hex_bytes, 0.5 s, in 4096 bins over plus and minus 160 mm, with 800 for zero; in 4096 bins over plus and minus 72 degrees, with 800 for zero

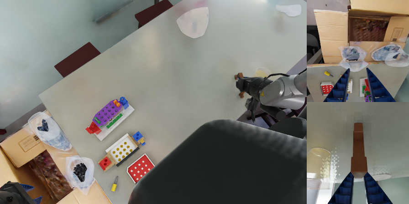R 409 829 439, -5 76 65, -100 0 -8, 18. L -373 696 -41, -6 99 14, -71 -14 69, 35. Camera 886, 0 93 36, 100 0 0

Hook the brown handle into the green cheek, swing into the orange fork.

7BB7E87A68058047FDF39800800800800800800A90
